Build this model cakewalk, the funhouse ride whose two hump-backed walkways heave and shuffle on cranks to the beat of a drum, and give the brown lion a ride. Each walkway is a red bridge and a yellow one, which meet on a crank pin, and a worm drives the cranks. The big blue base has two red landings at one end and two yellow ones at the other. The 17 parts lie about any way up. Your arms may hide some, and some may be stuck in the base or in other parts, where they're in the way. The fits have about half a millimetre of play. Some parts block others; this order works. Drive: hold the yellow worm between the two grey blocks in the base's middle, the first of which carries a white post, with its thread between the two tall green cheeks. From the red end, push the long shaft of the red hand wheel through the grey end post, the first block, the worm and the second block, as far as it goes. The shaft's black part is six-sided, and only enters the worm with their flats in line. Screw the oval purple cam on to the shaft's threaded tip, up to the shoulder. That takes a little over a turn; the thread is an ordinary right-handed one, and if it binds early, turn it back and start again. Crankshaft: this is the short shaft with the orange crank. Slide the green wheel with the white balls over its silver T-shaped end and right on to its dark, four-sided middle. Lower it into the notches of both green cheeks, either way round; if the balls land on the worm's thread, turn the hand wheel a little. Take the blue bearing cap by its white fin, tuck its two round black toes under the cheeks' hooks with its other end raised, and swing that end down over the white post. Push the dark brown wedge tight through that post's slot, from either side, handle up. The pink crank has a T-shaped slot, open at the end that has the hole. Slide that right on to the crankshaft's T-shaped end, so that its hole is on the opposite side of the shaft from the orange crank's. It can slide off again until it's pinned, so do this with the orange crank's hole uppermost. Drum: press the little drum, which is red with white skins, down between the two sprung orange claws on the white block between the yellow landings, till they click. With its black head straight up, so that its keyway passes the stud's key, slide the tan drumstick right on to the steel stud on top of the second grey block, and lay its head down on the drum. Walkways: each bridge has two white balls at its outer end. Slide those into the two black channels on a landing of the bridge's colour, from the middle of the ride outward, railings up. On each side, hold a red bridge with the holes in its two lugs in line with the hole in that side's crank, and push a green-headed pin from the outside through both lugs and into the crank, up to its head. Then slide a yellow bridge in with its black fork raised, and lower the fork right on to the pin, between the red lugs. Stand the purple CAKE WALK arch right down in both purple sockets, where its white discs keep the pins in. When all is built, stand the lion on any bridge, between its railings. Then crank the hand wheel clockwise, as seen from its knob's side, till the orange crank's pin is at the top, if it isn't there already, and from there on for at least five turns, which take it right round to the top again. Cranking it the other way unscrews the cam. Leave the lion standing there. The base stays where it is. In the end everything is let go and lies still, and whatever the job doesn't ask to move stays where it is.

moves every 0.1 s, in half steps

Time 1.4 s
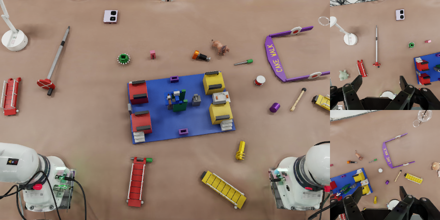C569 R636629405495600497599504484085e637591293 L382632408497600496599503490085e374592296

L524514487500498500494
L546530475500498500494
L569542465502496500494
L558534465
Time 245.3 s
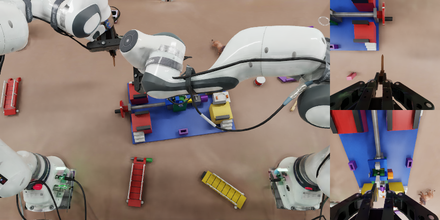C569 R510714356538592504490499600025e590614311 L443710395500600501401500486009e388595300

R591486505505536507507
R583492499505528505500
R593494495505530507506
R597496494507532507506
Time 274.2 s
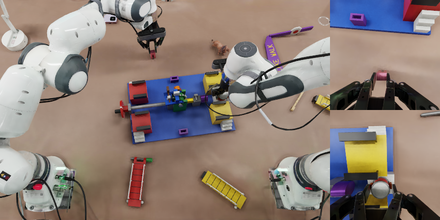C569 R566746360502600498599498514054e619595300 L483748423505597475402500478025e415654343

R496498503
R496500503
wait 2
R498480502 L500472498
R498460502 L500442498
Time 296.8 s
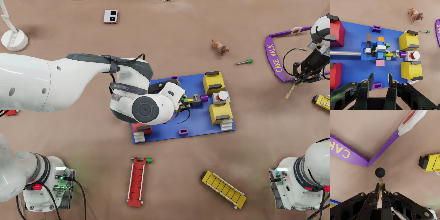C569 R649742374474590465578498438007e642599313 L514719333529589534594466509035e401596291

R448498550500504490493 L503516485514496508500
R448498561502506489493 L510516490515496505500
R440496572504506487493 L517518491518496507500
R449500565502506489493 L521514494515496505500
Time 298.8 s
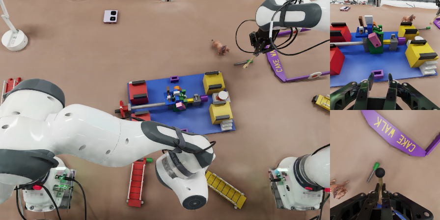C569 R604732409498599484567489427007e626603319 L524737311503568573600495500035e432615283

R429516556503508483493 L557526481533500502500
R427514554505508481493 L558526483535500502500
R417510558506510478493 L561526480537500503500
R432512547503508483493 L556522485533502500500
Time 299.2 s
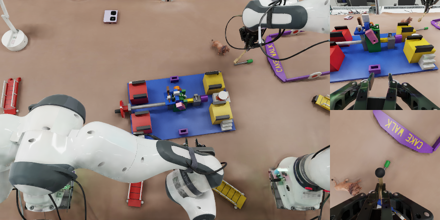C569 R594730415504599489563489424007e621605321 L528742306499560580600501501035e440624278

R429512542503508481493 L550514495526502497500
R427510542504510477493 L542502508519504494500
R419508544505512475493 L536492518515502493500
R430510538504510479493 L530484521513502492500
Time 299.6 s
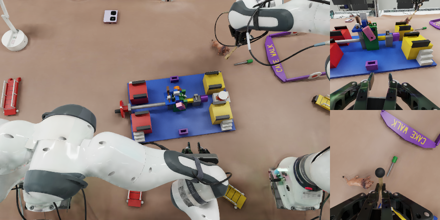C569 R583727419512599493559488420007e615608323 L530745304498557582600503501035e443630275

R427510534506510477493 L528484517513504493500
R426508530507512472493 L525486514513504493500
R418504528509512470493 L523488514513504493500
R429508524507510474493 L523488512513504493500
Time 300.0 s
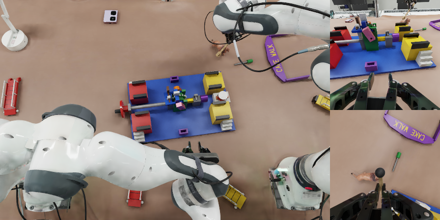C569 R572724420522598498554486417007e609611324 L531744305498557582600502501035e443630275

R427506514509510472493 L523488512513504493500
R428506505511514470493 L523488512513504493500
R420500499512514467493 L523488514513504493500
R416498485514516465493 L520490510511504494500
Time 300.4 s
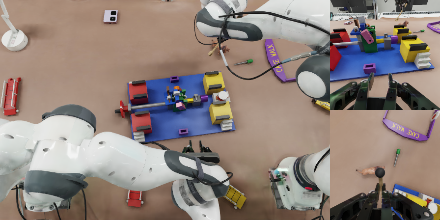C569 R562721419533594502547485413007e601615323 L532743306499555584600502500035e444630275

R416496473516514464493 L515496505507502495500
R420498466518514464493 L513498502505500495500
R429498456518514464493 L511500502505500495500
R437498449516514464493 L511500502505500495500
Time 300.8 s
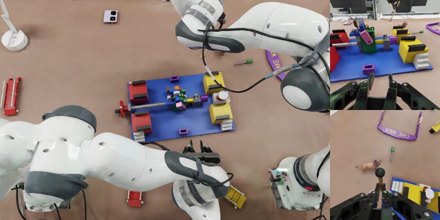C569 R550717411547588506539486409007e592619320 L532743306500554584600502499035e444630275

R443496444516514466493 L509500502505500495500
R458502459513512473493 L509500502505500495500
R463502454511510473493 L509500502505500495500
R470502447511510473493 L509500502505500495500
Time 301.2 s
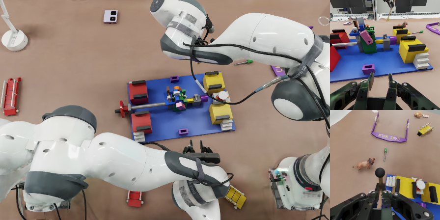C569 R544714401557582509532487406007e586621316 L532743306500554584600501499035e444630275

R467500435513510473493 L509500502505500495500
R472504446512508477493 L508500500
R470504440512508477493 L506500501
R476502435512508475493
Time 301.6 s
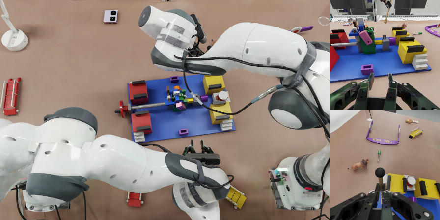C569 R541711391564576510527490404007e583621311 L533743306501552585600500499035e444631274

R476500425513510473493
R479504441510506478493
R478504437510506478493
R483504432510506478493
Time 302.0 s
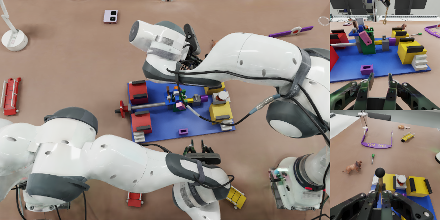C569 R539709379571570511523492403007e580622307 L534743306501552585600499499035e444631274

R485502421512508475493
R486506436510506480493
R487508431510506480493
R490508425510506480493
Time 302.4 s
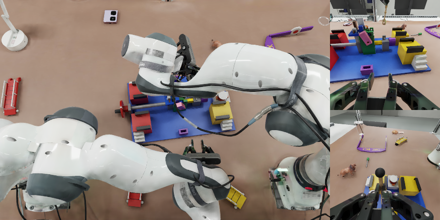C569 R537707369576564511519495402007e578622303 L534743306501552585600499499035e444631274

R494506414510506478493
R494510426507504482493
R493516420507506482493
R495520420507506482493
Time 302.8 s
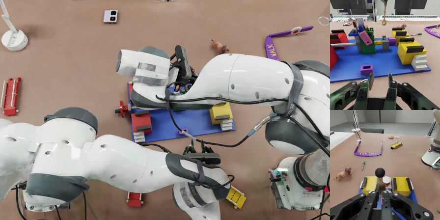C569 R536705358580558513517498401007e576622299 L534743306501552585600499499035e444631274

R497524417507508482493
R496526434503506485493e468528469
R495542454502506489493e467532476
R498552470499506492493
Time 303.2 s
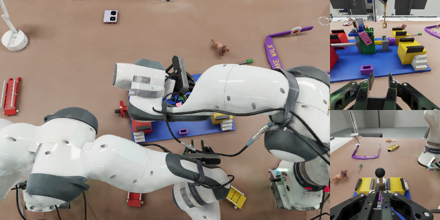C569 R536706351583554514516501401007e574623295 L534743306501552585600499499035e444631274

R498556480499506492493
R497558486499506494493
R495556487
R492554487
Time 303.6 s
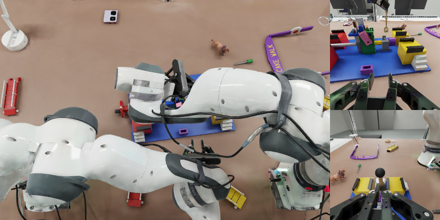C569 R537710351585552513515500401007e572625295 L534743306501552585600499499035e444631274

R489550486e474530482
R489542486e476528480
R490542488
R490542488
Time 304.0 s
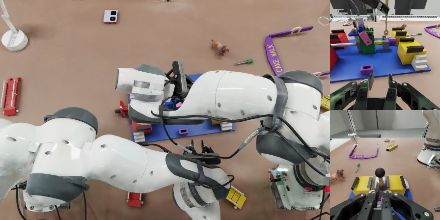C569 R537713351585552512513501401007e571626294 L534743306501552585600499499035e444631274

R490542488
R492538487
R492534487
R492530487
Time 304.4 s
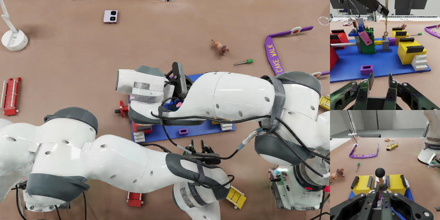C569 R537714351585552512514501401007e570627294 L534743306501552585600499499035e444631274

R491528485
R491528485
R491528485
R491528485
R491528485
R492524489
R491518496
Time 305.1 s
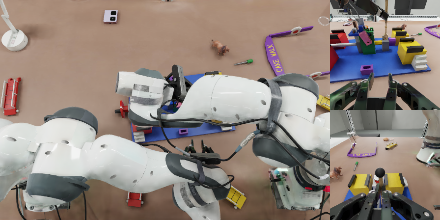C569 R537717349585552511513500401007e569628293 L534743306501552585600499499035e444631274

R492508500
R493500503
R493496505
R493494505
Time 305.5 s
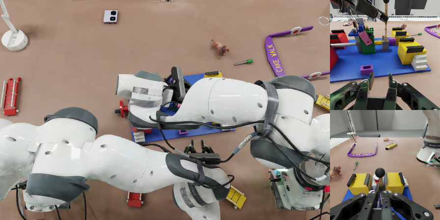C569 R536718349585551512513500401007e568629293 L534743306501552585600499499035e444631274

R493494503
R493496503
R494496503
R494496503
R494496503
R494496503
R494496503
R494496503
R496498501
hold
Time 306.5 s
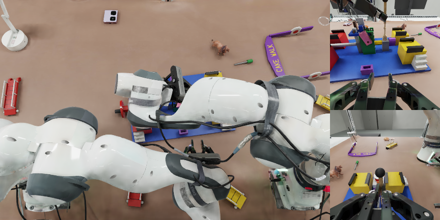C569 R535718349585552512514500401007e568629293 L534743306501552585600499499035e444631274

hold
hold
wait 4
R502496500
hold
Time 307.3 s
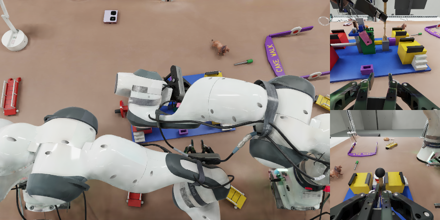C569 R535718349585552511513500401007e568630293 L534743306501552585600499499035e444631274

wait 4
R500506500
R500512502
R500516502
R499520504
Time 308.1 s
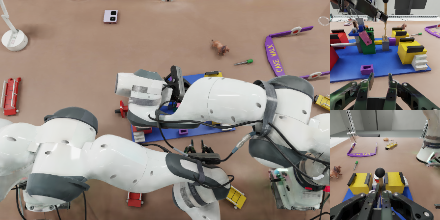C569 R536719349585551511513499401007e568630293 L534743306501552585600499499035e444631274

R497518507
R496516509
R496514509e492508489
R494512509e492508487
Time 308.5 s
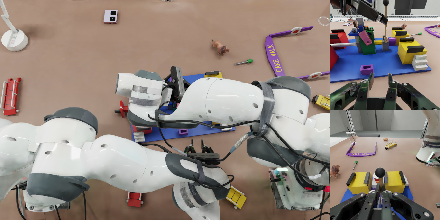C569 R536720350586550510512499401007e567632293 L534743306501552585600499499035e444631274

R494508511
R494506509
R493506507
R495504505
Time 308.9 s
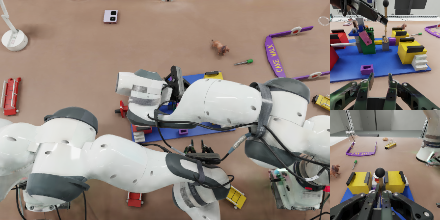C569 R536721350586550509512498401007e567633293 L534743306501552585600499499035e444631274

R495504507
R495504507
R495504507
R495504507
R495504507
R497504505
hold
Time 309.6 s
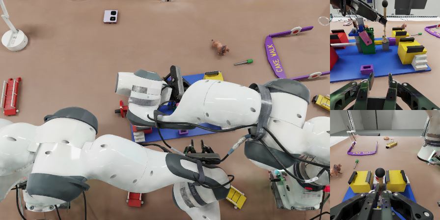C569 R535721351585551511513500401007e566633292 L534743306501552585600499499035e444631274

hold
R504500499
R504500499
R504500499
R504500499
R504500499
R504500499
R504500499
R506500499
R506500499
R506500501
R506500501
R506498501
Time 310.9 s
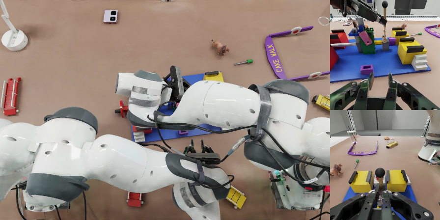C569 R535722351585551511513500401007e566633292 L534743306501552585600499499035e444631274

R504498499
R504498499
R504498499
R504498499
R504498499
R504498499
R504498499
R504498499
R504498499
R504498499
R504498499
R504498499
R502496500
R502496500
R502496500
R502496500
R500496502
R501496504
R499496506
R500496508e497502493
R498496511e497504493
R498496509
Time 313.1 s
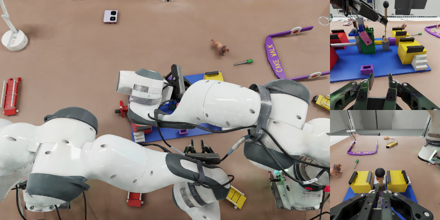C569 R536722352585552510513499401007e566633292 L534743306501552585600499499035e444631274

R494496511
R494498513
R494498513
R494498513
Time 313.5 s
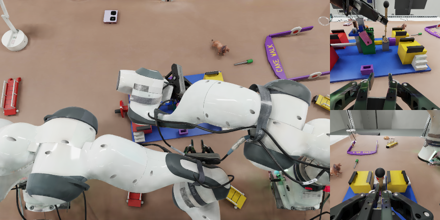C569 R536721352585552510513498401007e566633292 L533743306501552585600499499035e444631274

R492498512
R492498512
R492498512
R492498512
R492498512
R492498512
R492498512
R492498512
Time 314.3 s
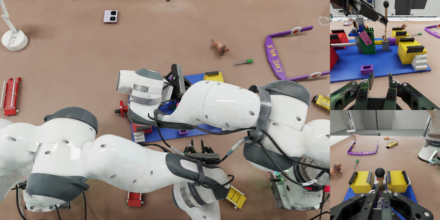C569 R536721352585552510513498401007e566633291 L533743306501552585600499499035e444631274

R494498511
R494498511
R494498511
R494498511
R493498507
R494500503
R494500499504498499493
R493500497
R493500497
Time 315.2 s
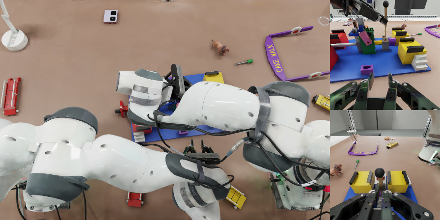C569 R536721352585551511513499401007e566633291 L533743306501552585600499499035e444631274

R493500497
R492500500
R496502499
R498502498
